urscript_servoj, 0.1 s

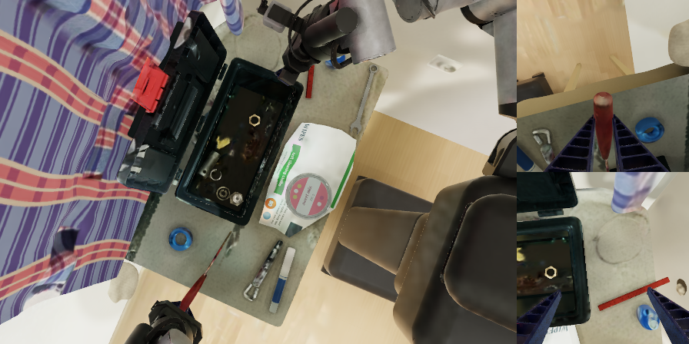R joints -80 -83 52 -105 -84 84 -40, 462 -300 193, 43 -4 -90, -8 -100 0, 102. L joints -71 69 -49 -74 86 90 -9, 468 328 94, 9 0 -100, 97 -24 9, 22. Camera 398 19 984, 3 -6 -100, -93 -38 0
servoj([-1.4002, -1.4432, 0.8993, -1.8295, -1.4643, 1.4613, -0.7001]) # right
rq_move(3) # right
servoj([-1.2460, 1.1962, -0.8639, -1.2942, 1.5027, 1.5743, -0.1650]) # left
rq_move(202) # left

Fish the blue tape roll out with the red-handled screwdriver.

rq_move(0) # right
servoj([-1.2096, 1.1633, -0.8539, -1.2137, 1.5829, 1.5893, -0.0861]) # left
rq_move(255) # left
